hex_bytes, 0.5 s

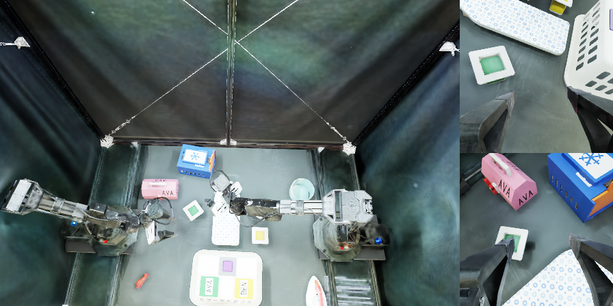R -51 1094 347, -66 61 44, 63 14 76, 60. L -190 1127 225, 81 58 5, 26 -27 -93, 60. Camera 1255, 2 90 43, 100 -2 0

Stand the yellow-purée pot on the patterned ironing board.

63D8486866F36759999718677068ACA186B48609A9
